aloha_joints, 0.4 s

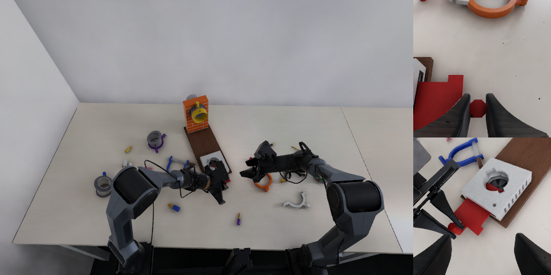R joints -1 98 -47 72 52 -102, 303 -101 114, 17 76 -62, 85 -44 -30, 60. L joints -45 108 -46 79 -17 -56, 260 -19 39, 24 -59 -77, -93 -37 0, 14. Camera -117 41 929, 57 2 -82, 3 -100 0
[-0.788, 1.889, -0.799, 1.373, -0.294, -0.979, 0.14, -0.025, 1.716, -0.812, 1.255, 0.913, -1.774, 0.61]

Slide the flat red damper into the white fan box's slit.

[-0.739, 1.905, -0.830, 1.475, -0.319, -1.048, 0.00, -0.025, 1.716, -0.812, 1.255, 0.913, -1.774, 0.61]
